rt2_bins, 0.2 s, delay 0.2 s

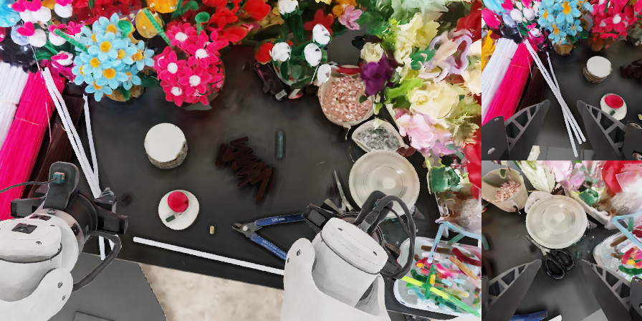R 301 -152 44, 40 -19 -90, -43 -90 0, 67. L 277 227 81, 54 1 -84, 2 -100 1, 45. Camera 108 -21 1059, 25 5 -97, 18 -98 0

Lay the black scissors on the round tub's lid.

0 128 128 128 128 128 128 47 127 129 128 129 128 127 116
